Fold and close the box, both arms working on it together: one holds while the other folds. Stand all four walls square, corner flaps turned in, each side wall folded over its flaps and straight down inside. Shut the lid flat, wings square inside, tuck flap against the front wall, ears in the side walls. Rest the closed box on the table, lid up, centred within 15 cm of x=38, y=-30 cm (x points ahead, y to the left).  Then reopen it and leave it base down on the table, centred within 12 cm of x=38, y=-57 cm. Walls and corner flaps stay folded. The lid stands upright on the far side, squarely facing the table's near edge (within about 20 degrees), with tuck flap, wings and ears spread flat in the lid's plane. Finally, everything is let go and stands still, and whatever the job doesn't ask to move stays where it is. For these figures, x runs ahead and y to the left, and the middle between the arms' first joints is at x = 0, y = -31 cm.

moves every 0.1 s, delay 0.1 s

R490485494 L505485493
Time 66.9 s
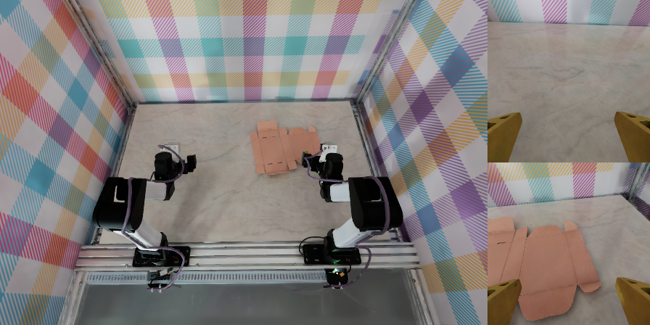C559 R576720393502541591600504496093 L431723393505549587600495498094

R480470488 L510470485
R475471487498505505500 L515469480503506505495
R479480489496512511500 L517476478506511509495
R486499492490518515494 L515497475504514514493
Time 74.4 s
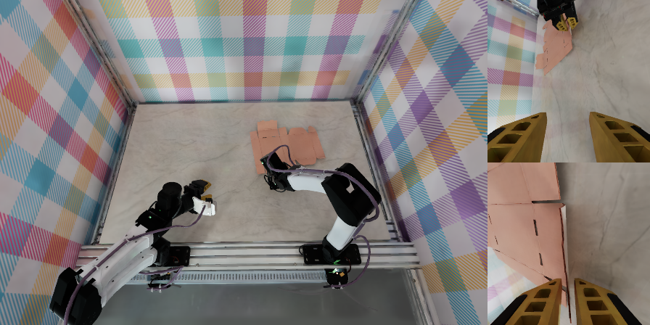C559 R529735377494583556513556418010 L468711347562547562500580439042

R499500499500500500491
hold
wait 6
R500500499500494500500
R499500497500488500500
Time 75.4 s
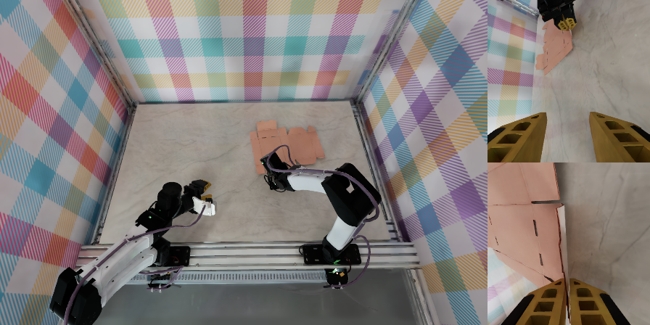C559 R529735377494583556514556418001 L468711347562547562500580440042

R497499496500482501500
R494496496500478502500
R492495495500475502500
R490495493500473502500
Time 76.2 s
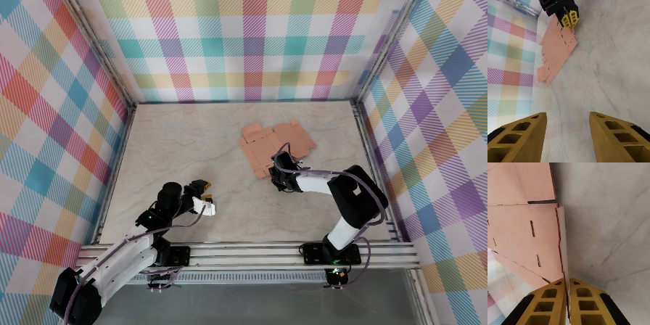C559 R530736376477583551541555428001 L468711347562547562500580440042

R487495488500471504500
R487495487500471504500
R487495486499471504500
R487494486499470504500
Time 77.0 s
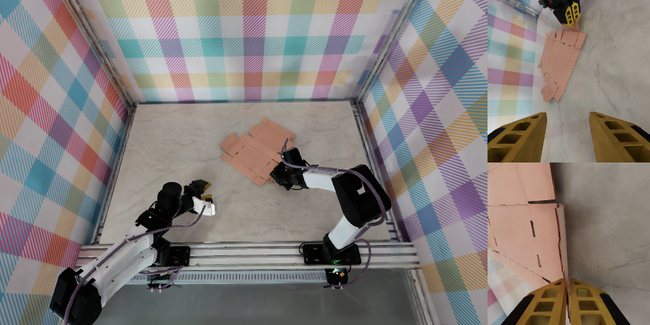C559 R528736372456583536568556453001 L468711347562547562500580440042

R487494489498471504500
R486494490498471504500
R486494490498471505500
R487494489498472505500
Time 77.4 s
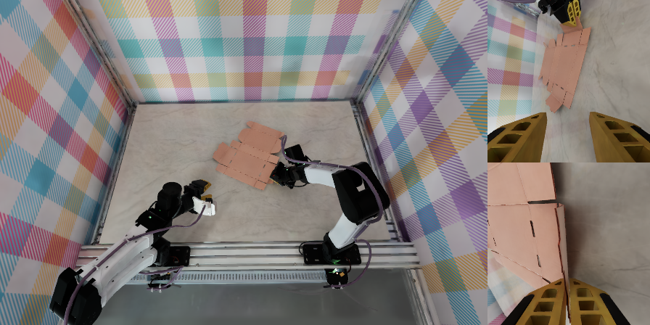C559 R527736371451583526576555467001 L468711347562547562500580440042

R488494489498472505500
R489493488498472505500
R489493488498472506500
R489493487497472506500
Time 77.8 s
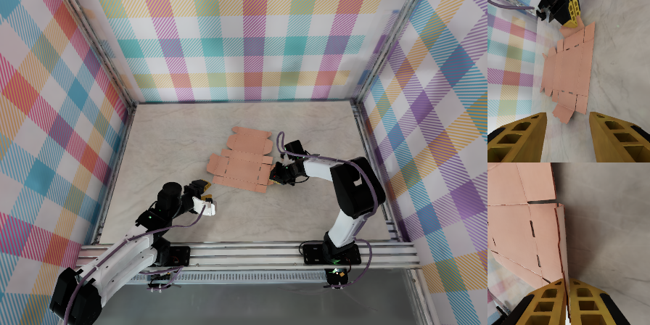C559 R526736370447583514582555485001 L468711347562547562500580440042

R490493489497479506500
R491493490497486506500
R492493491497491506500
R492493494497494506500
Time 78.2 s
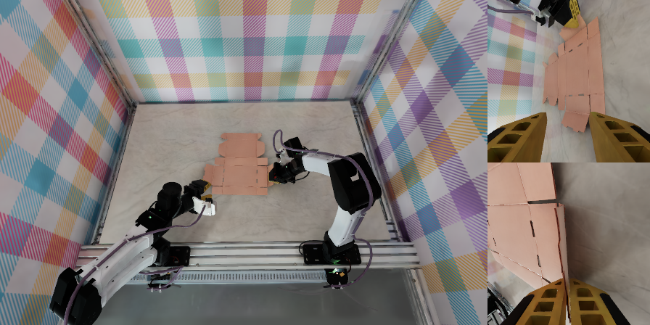C559 R525736368445583505583555500001 L468711347562547562500580440042

R493493495497496506500
R493493496497496506500
R493493497497497505500
R494494499498498504500
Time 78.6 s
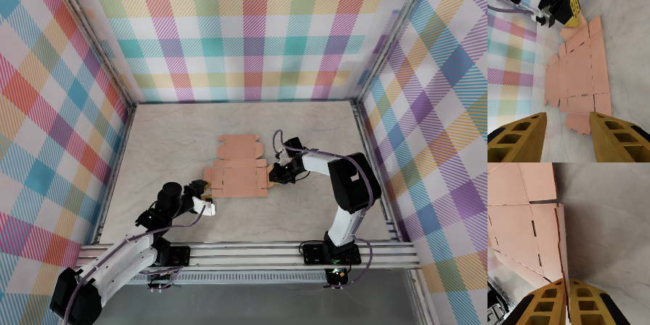C559 R525736367443582502582557501001 L468711347562547562500580440042

R496496499499499503500
R498499499
hold
hold
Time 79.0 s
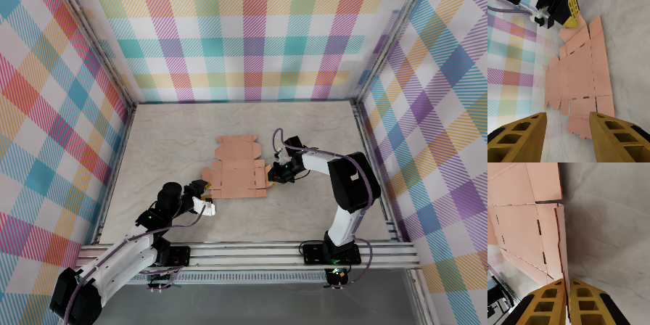C559 R523734367440580500580560502001 L468711347562547562500580440042

hold
hold
R501498502494501502500
R501494503488501505500
R500491504483501507500
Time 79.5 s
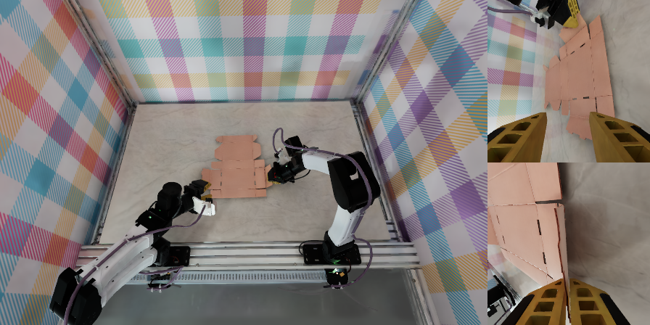C559 R523734367439579498579561500001 L468711347562547562500580440042

R500488502480500509500
R500488497478500509500
R500488493477500510500
R500488491476501509500
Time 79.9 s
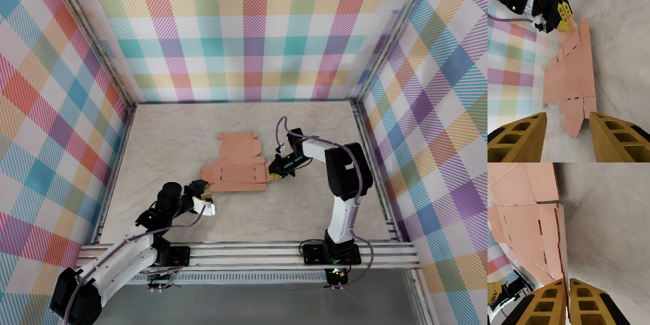C559 R524731372432572485573566486001 L468711347562547562500580440042

R500487491476501509500
R499487492475502509500
R499487493475503509500
R500487493474504509500
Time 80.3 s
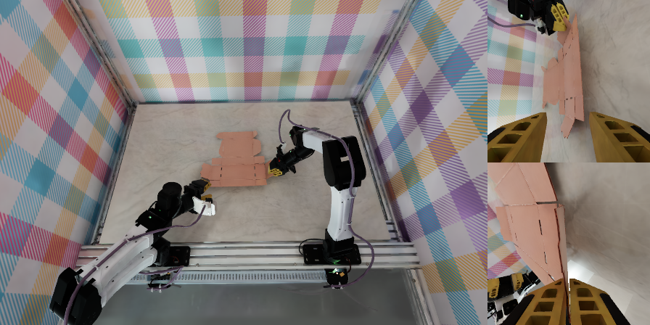C559 R524729374426562474567568472001 L468711347562547562500580440042

R500486493474504509500
R500488491480503507500
R500491489485502504500
R499493487490501502500
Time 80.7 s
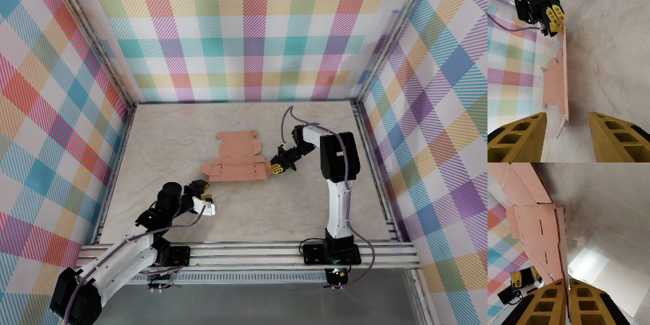C559 R524728375421552468561568459001 L468711347562547562500580440042

R499494489492500501500
R499495491493500501500
R499496491494500500500
R499497493495500500500
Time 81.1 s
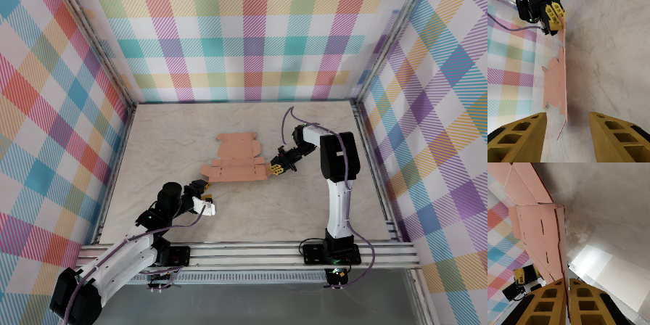C559 R524726374420550466560567456001 L468711347562547562500580440042

R499499496496500500500
R500499497
hold
hold
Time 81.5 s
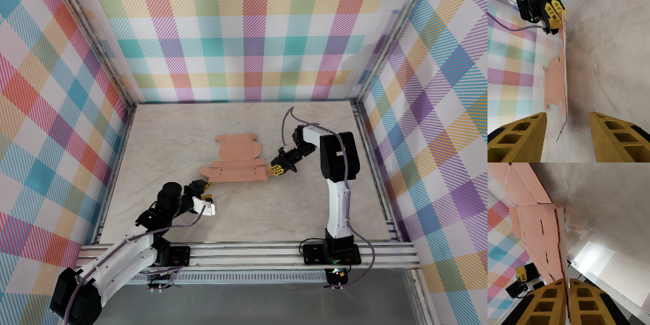C559 R524726373420548464560565453001 L468711347562547562500580440042

hold
hold
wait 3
L508505508498499499500
L516509515496499499500
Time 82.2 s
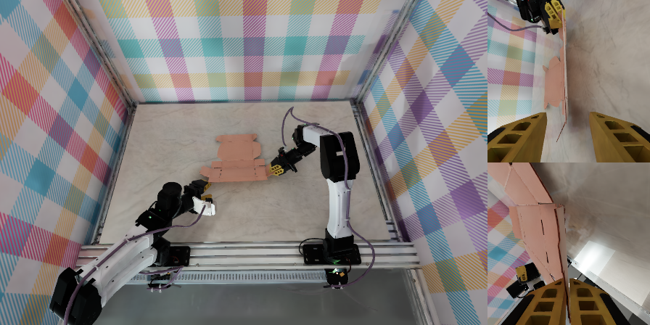C559 R524726372420548464560565453001 L468710348563547562500580440042

L523512522495498498495
L524510527496495497495
L521501528500495495494
L518496527504495495500
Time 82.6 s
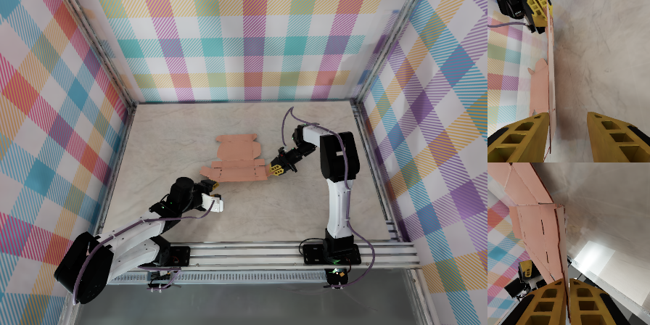C559 R524726372420548464560565453001 L476719352562555556498572431036

L515496525505496496495
L514501521504496497500
L513504520503497498495
L513505520503497499500
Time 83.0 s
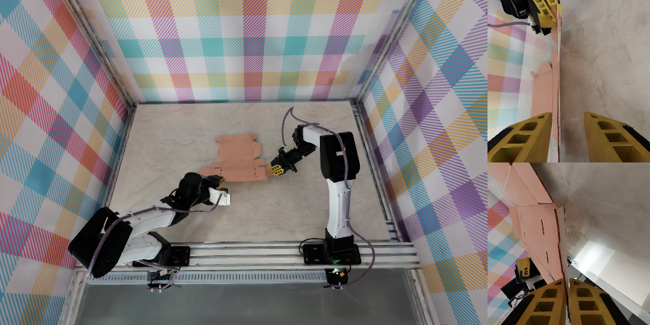C559 R524726372420548464560565453001 L480720357563552558501574432031

L508502515503497499493
L503499510503497499495
L499498506502497499500
L498500504
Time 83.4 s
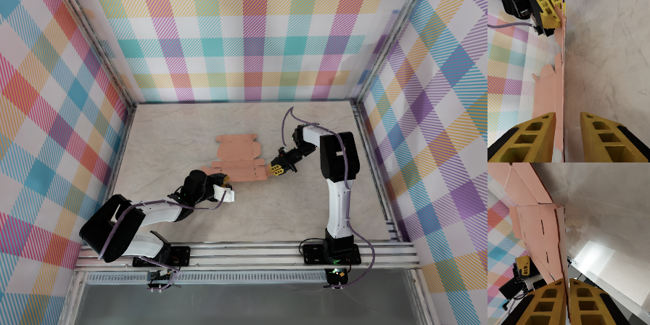C559 R524726372420548464560565453001 L483720361563550559502575434024

L497503503
L497503503
L497504502500498501492
L498503501500499501492
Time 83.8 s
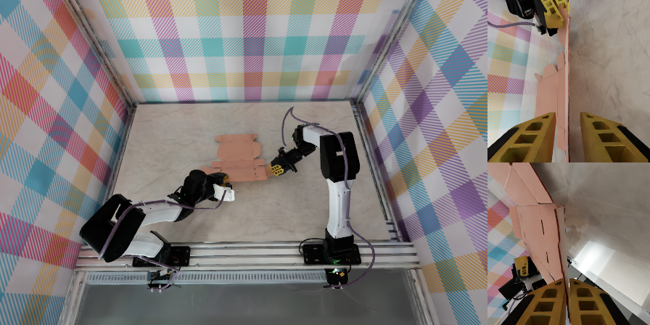C559 R524726372420548464560565453001 L483720362563549560503576435022

L499503500500499501495
L499502499
L499502499
L499502499
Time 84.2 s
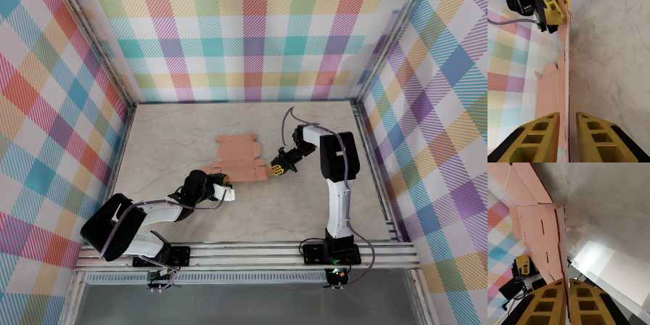C559 R524726372420548464560565453001 L483720362562550561504576435016

L500502498499500500493
L500502498499500500493
L500502498
L499502499
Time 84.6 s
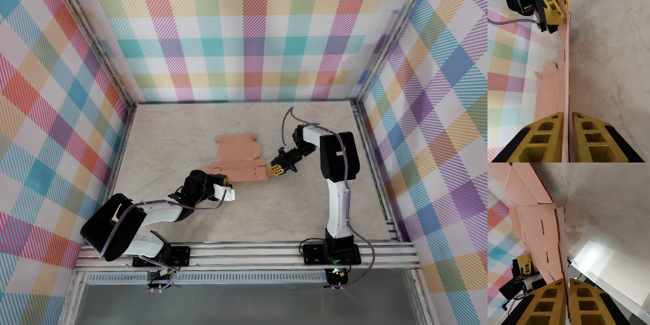C559 R524726372420548464560565453001 L483720362562550561504576435008

L499502499
L499502499
L499502499500500500492
L499502499500500500492
L499502499
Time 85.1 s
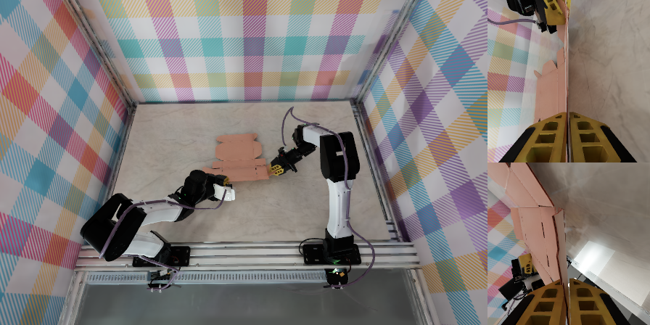C559 R524726373420548464560565453001 L483720362562549561504576435002

L499502499
L499502499
R500501500500500500514 L499502499
R500501500500500500512 L499502499
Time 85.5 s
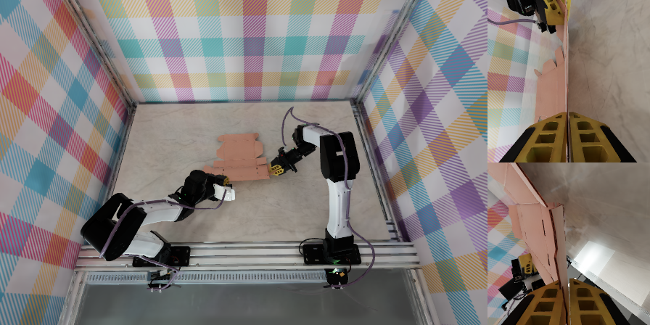C559 R524726373420548464560565453002 L483720362562549561504576435002

R500501500500500500508 L499501499
hold
hold
hold
R500500500500500500512
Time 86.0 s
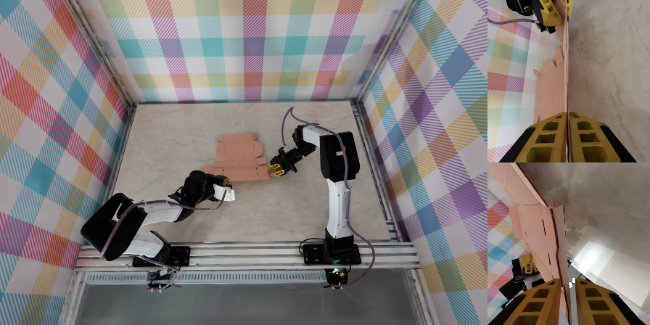C559 R524726373420548464560565453012 L483720362562550561504576435002

R500500500500500500512
R500500500500500500507
hold
hold
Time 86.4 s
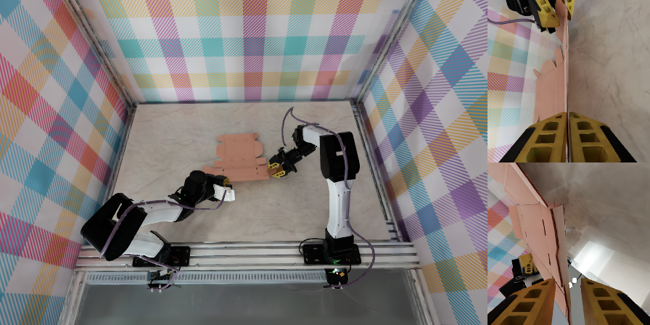C559 R524726373420548464560565453024 L483720362562550561504576435002

hold
R508494503500500500505
R514490506500500500505
R518486507
R516489501
R514490496496499498505
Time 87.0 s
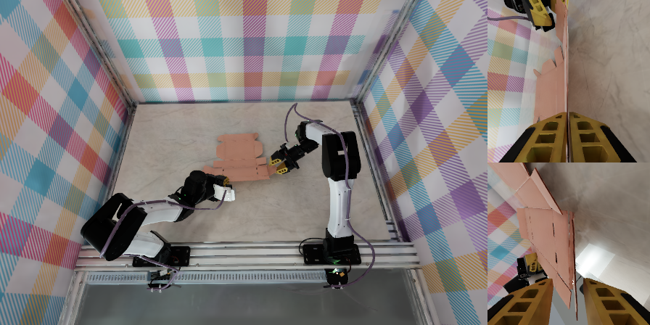C559 R527723377419549468558568456028 L483720362562550561504576435002

R512492493495498498505
R512491495496498498500
R513492496496499498500
R512492495496499498500
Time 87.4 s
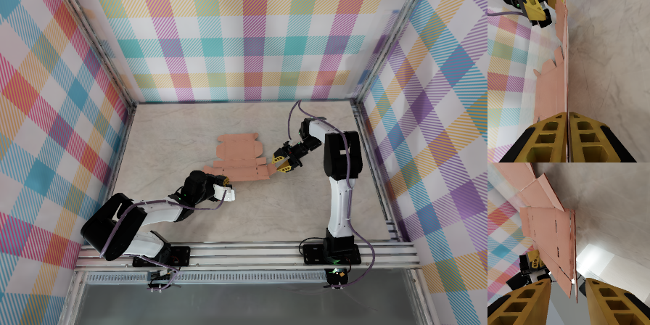C559 R530721378419549467559568456033 L483720362562550561504576435002

R511492495495499498500
R511492495495499498500
R510494495495499498500
R508495493495499499500
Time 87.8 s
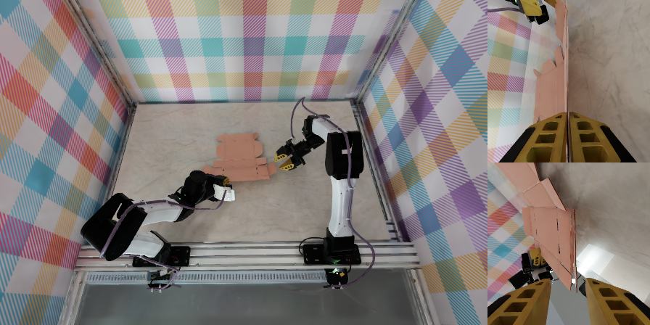C559 R532720379419549467559568456033 L483720362562550561504576435002

R505497492495499499500
R504497492495499499500
R503497493496499498500
R503497493496499498500
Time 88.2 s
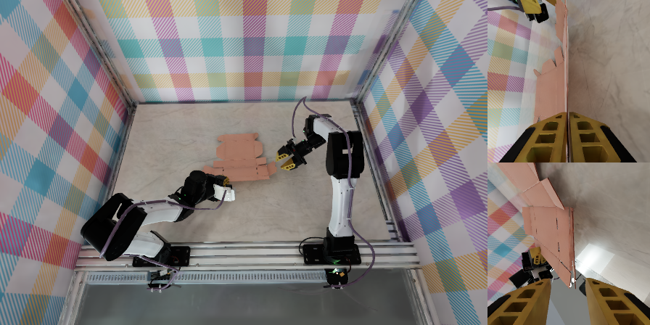C559 R533719378419549466559567455033 L483720362562549561504576435002

R503498495496499499500
R502498496
R501499498
hold
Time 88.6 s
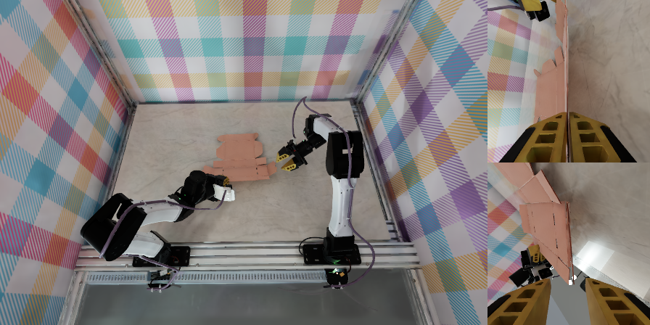C559 R534719377420548464560565454033 L483720362562550561504576435002

hold
hold
hold
R500499505505500501500 L500497503492501500499
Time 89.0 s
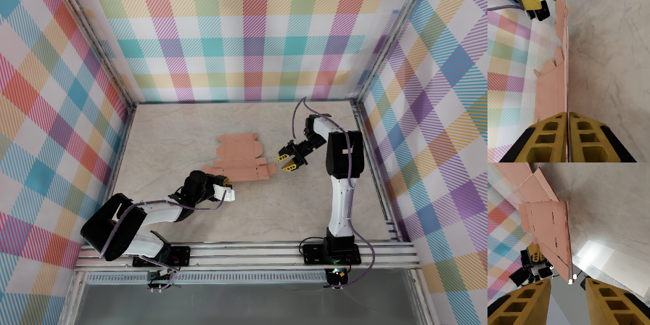C559 R534719377420548464560565454033 L483720362562550561504576435002

R500497510509500503500 L500494507484501500499
R499495514512499505500 L501488512478500499499
R499494518516499506500 L502484516475499498499
R498493521517500507500 L501490509474499498499
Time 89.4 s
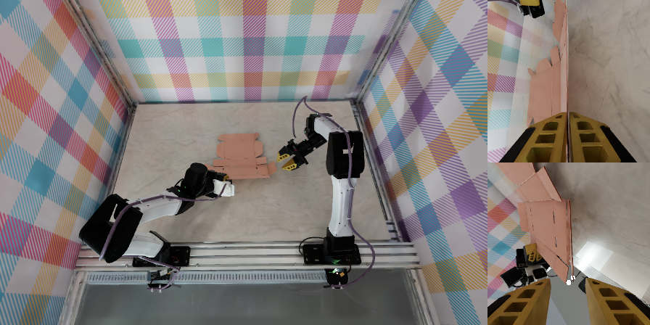C559 R534718379420549466560569458033 L483717365562557553503566425002

R497494521518500508500 L500499503473500499499
R496493523519500509505 L499507500472500500499
R495491525520500510505 L499508500472500500499
R494490525520501510505 L499505502473499500499
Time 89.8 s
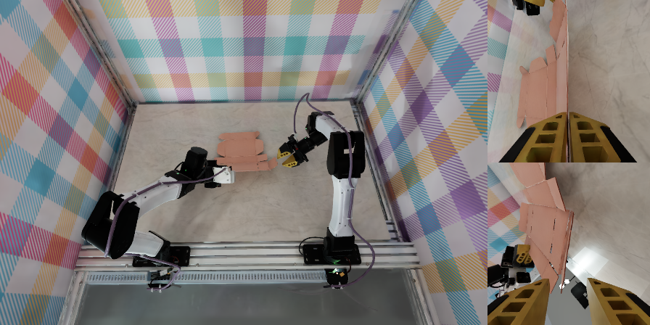C559 R534717381419549469558574467036 L483714368563565542504551414002

R494491525520501510500 L500501503474499499499
R495491525520501510500 L500505500473499499499
R495489526520501511500 L499508495472499499499
R495488527521500511500 L499512491471499499499
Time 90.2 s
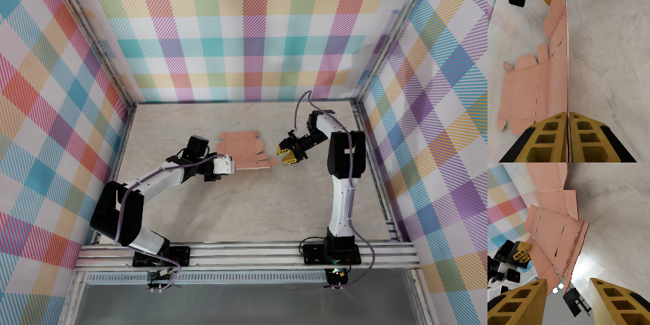C559 R534716386416548476553582478040 L483713370563573526504530405002

R495488527521500511500 L499512490471499499499
R492492526521500511500 L499513488475499499499
R490496525520500511500 L499515486479499499499
R488498526520500511505 L498517484482499499499
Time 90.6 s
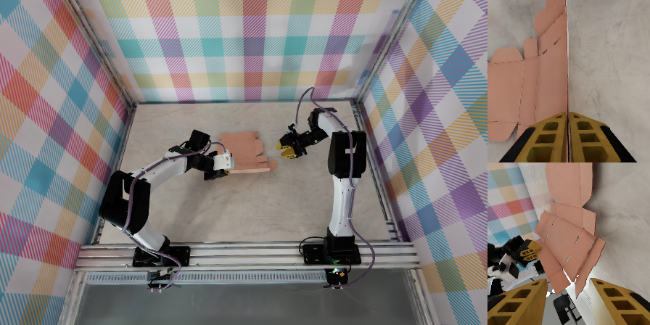C559 R533714391413546481548587491040 L483716367564576511504511401002

R487500526521500511505 L498518485484499499499
R487499526521500512500 L498522486486499500499
R487499525521500512500 L497526485488500500499
R486500523520499512500 L496530484489500500499
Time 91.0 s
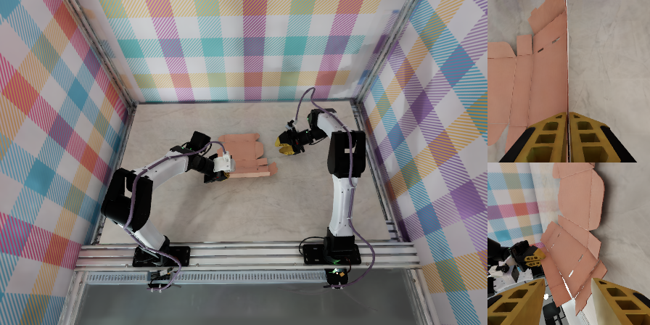C559 R532715396411544487544590502044 L483718365564576506503505400002

R485501522520499512500 L496531485490500500499
R485501520519499511505 L497531489494500500499
R485500517518498511505 L498529493496500499499
R485499515516498510500 L498527495
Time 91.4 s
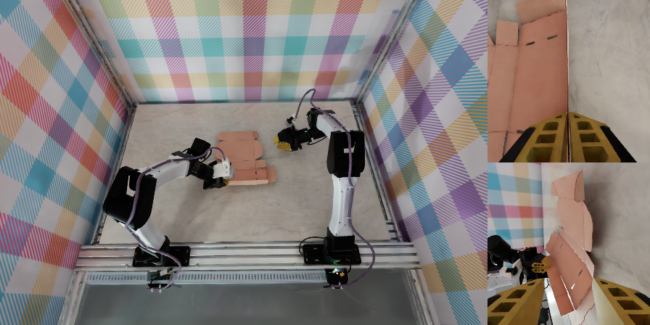C559 R531716401409540493539591515047 L482726360564577501503499400002

R485499515515498510500 L500522497498501499499
R485500514515498510500 L500517499
R486499513514498510500 L501513500
R486499511513498510500 L500513499
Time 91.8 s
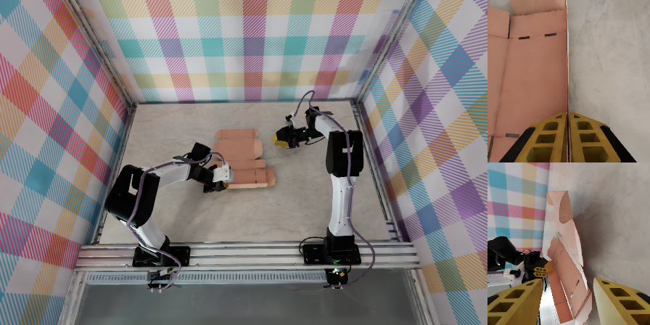C559 R529717405407537497535590525049 L482730359564577501503499400002

R486498511513498509500 L500513498
R486498511513498509500 L499514496497500500499
R487498509511498509500 L499514496496500500499
R489497507509498508500 L499513497496500500499
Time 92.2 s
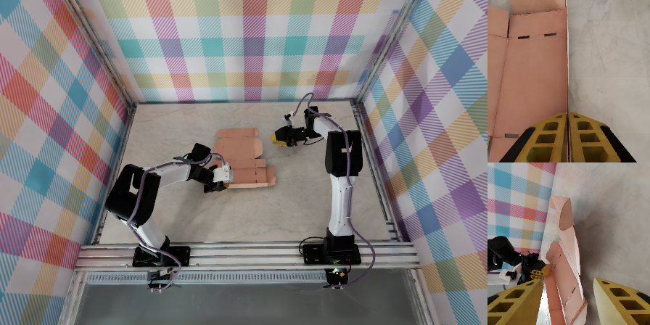C559 R528718407406534499532589532049 L482731360564577502503501400002

R490497504506498507500 L500511497496500500499
R491496502505498507500 L500511497496500500499
R491496501504498506500 L499510497496500500499
R491495501504498506500 L499511496496500500499
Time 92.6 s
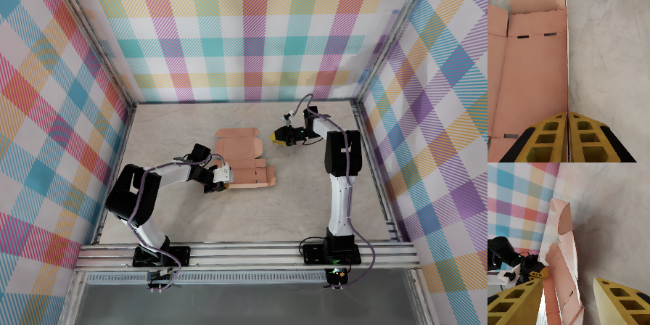C559 R527718408405532500530589535049 L482731360564577502503501400002

R492496501504498505500 L499509496496500500499
R495497502504499504500 L499505497497500500499
R498499502503499502500 L500502499
R500499502
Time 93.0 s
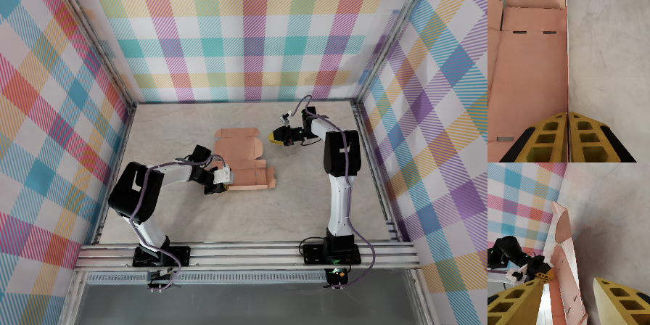C559 R525718408404528499525589537049 L482734359564577500502498400002

R501499502
R501498502
R501498502
R501498502
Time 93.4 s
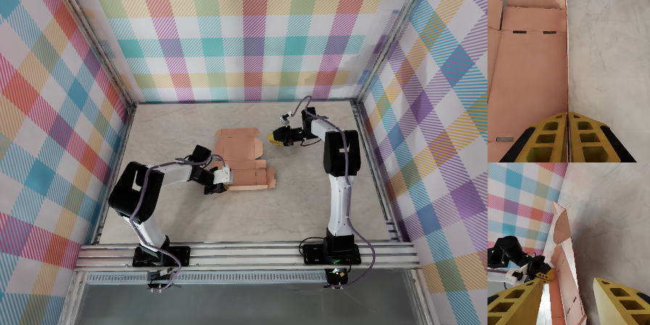C559 R525718408404528499525589537049 L482734359564577500502498400002

R501498502
R501498502
R501498502
R501499502
